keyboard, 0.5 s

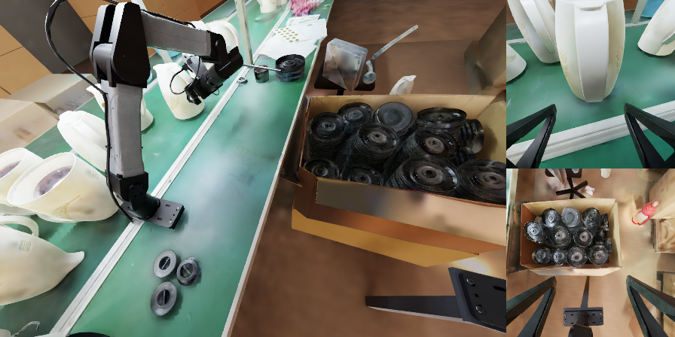R 516 119 224, 14 88 46, 95 1 -30, 98. L -273 327 642, -73 52 44, 53 3 85, 98. Camera 441, -13 79 59, 99 17 0

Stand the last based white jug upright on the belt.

L> d34 r49 s20 i1
